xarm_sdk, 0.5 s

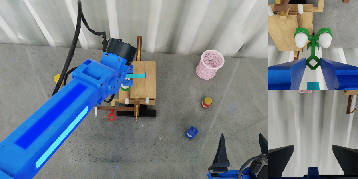R 253 -243 311, 100 -1 -9, 0 100 -4, 84. L 469 56 220, 55 -1 -83, 1 100 0, 27. Camera 145 4 802, 42 0 -91, 1 -100 1
right.set_servo_cartesian([252.7, -243.4, 310.7, -158.5, 84.2, -158.7])
right.set_gripper_position(850)
left.set_servo_cartesian([469.1, 55.8, 219.6, -179.7, 33.4, 179.6])
left.set_gripper_position(278)

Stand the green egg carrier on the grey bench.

right.set_servo_cartesian([252.7, -243.6, 310.6, -158.9, 84.2, -159.0])
left.set_servo_cartesian([416.7, 161.8, 207.1, -179.8, 34.0, 178.9])
left.set_gripper_position(0)
